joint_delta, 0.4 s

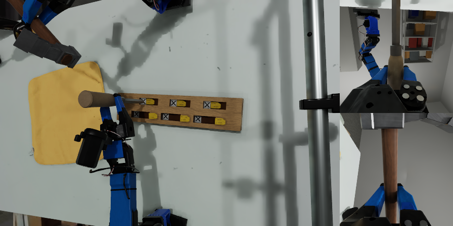R joints 47 -52 3 48 3, 134 -172 369, 68 74 2, -1 -2 100, 16. L joints -19 5 10 -14 93, 78 -29 201, 20 -98 -3, 98 20 -1, 29. Camera -273 -21 699, 38 2 -93, -92 -3 -38

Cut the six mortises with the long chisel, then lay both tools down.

R500500500500500484 L492513495495500471
